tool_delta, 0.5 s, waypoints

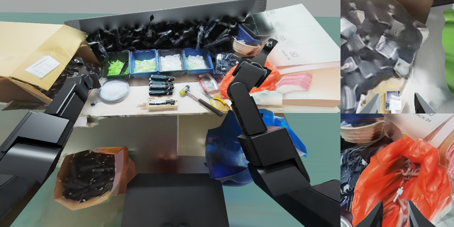R 325 365 405, 55 50 67, 77 1 -63, 28. L -400 505 484, -19 67 72, 97 1 25, 36. Base. Camera 532, 0 87 50, 100 0 0

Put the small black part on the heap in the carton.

R500500500500500500501 L491489510499497497501 B500500500
